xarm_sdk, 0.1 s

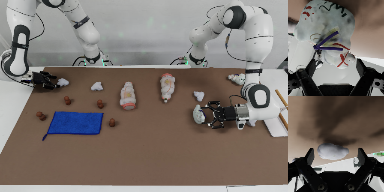R 285 -606 24, -37 62 -69, -86 -50 2, 87. L 594 297 95, -12 -92 -37, 95 1 -32, 82. Camera 1036 -40 875, -59 2 -80, 1 100 2
right.set_servo_cartesian([285.5, -605.7, 24.3, 178.5, 46.3, -61.0])
right.set_gripper_position(847)
left.set_servo_cartesian([593.7, 296.8, 94.9, -139.1, 60.7, 127.4])
left.set_gripper_position(792)

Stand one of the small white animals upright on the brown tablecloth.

right.set_servo_cartesian([285.0, -593.7, 17.3, 180.4, 45.5, -60.7])
right.set_gripper_position(849)
left.set_servo_cartesian([586.9, 307.0, 138.8, -143.1, 60.1, 124.0])
left.set_gripper_position(787)
